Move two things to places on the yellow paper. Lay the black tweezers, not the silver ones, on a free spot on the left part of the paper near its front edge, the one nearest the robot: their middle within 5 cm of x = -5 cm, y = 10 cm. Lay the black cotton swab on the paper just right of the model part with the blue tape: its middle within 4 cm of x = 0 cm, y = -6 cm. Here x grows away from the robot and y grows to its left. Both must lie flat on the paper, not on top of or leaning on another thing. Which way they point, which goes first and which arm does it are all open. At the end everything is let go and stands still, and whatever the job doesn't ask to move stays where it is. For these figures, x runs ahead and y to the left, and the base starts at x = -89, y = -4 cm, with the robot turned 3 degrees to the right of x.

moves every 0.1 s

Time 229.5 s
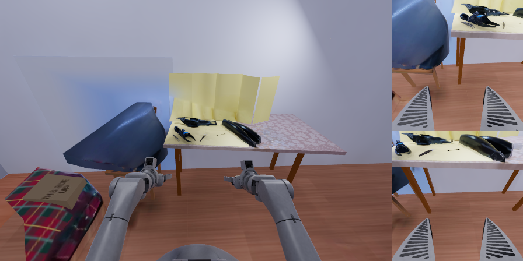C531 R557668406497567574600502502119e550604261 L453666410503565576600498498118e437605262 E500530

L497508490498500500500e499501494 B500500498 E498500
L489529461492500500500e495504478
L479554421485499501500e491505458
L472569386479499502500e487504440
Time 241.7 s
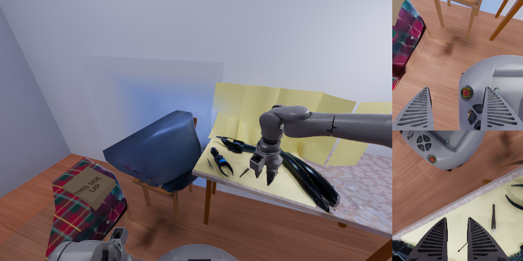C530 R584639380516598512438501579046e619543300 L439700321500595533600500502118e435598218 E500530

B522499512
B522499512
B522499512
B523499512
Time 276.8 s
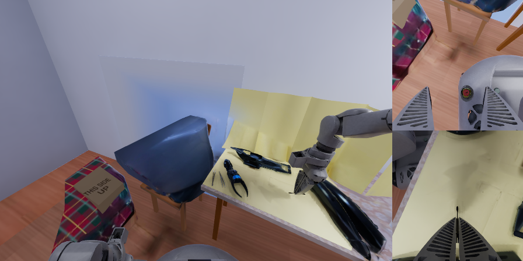C530 R612648369493600499510502600002e620528292 L431704324500595533600500500118e426601222 E500530

R502453501
R501469503
R501488503
R502500498
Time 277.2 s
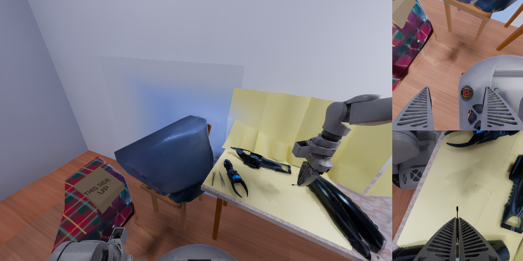C530 R612638370492600500510501600002e622524290 L431704324500595533600500500118e426601222 E500530

R502501498
R501501498
hold
hold
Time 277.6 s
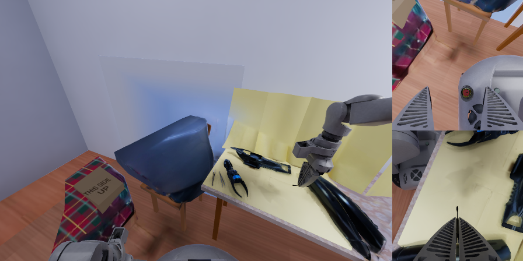C530 R612638370493600500510501599002e621524291 L431704324500595533600500500118e426601222 E500530

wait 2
R495500508500501500498e496500507
R478499528501504499498e486499524
R452502547502507498498e472501542
R426510550502508498498e458507552
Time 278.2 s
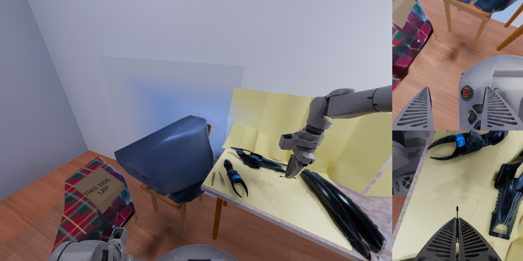C530 R599637383494600503518498598002e614524300 L431704324500595533600500500118e426601222 E500530

R409520537500507500498e451513551
R411525519497505501498e452517543
R438521505497503501498e465515527
R472513500e484508512
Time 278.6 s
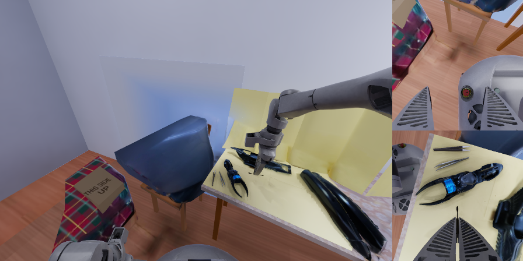C530 R570643391493600502524500597002e599528315 L431704324500595533600500500118e426601222 E500530

R493506500
R499503501
R499503499
R499503499
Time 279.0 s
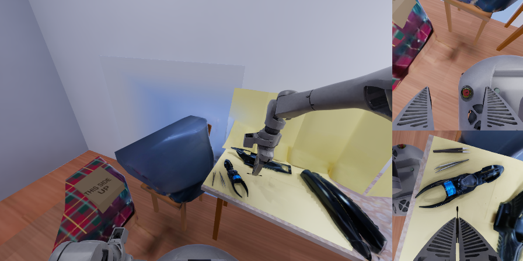C530 R570644391493600502524500597002e598528315 L431704324500595533600500500118e426601222 E500530

R499502499
hold
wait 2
R500505500
R500510501
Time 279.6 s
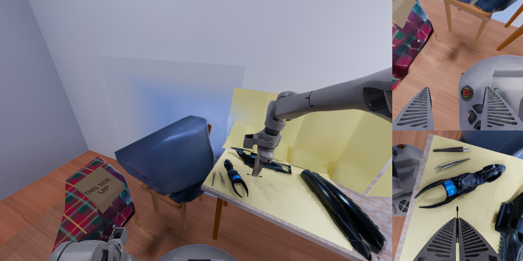C530 R570645391493600501525500597002e598529315 L431704324500595533600500500118e426601222 E500530

R499511502
R497510502
R497505502
R497504502500499500498
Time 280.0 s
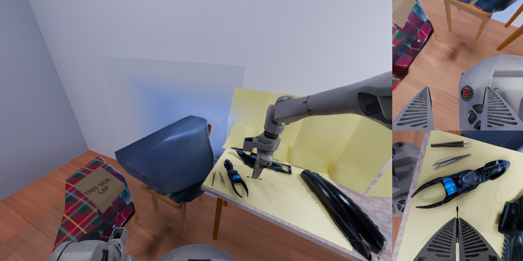C530 R570649391494600501525501597002e597531316 L431704324500595533600500500118e426601222 E500530

R497505503
R497506503
R497506503
R497505503
